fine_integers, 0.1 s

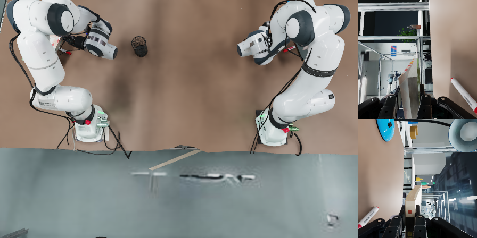R 505 -643 122, 38 -92 -3, 2 -3 100, 17. L 450 713 123, 31 95 -3, -1 -3 -100, 29. Camera -298 11 1268, 23 0 -97, 2 -100 0
50523,-64345,12230,15816,3192,3000,1732,45000,71318,12344,-15873,2563,-2460,2899

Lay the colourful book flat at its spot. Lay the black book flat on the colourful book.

50527,-64343,12225,15821,3192,2998,21,44731,70383,14361,-15801,2639,-2628,5
